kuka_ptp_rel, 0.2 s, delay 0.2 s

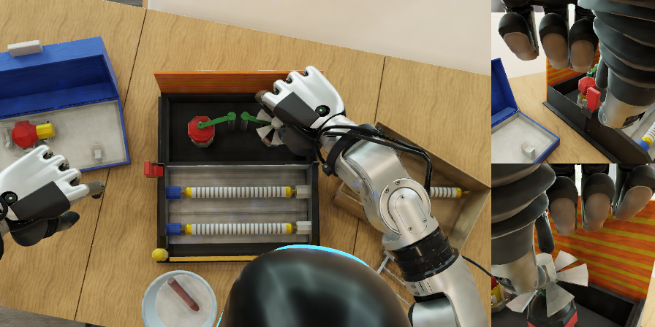R joints -72 -52 42 3 -38 -7 34, 331 -6 129, -7 23 -97, -77 -64 -9, 24, tips -11 -87 136, -12 -123 137, 0 -89 87, 13 -92 84, 29 -94 79. L joints 11 70 4 -18 24 -24 13, 179 200 178, -3 -29 -96, 85 -52 13, 25, tips -7 86 142, -9 123 145, 3 86 87, 16 91 87, 32 92 84. Camera 149 27 879, 16 0 -99, 18 -98 3

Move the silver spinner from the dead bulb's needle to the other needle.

R: PTP_REL {A1 0.14, A2 0.11, A3 -0.01, A4 -0.15, A5 -0.18, A6 0.18, A7 0.07}
R: GRIP(22.2)
L: GRIP(24.2)
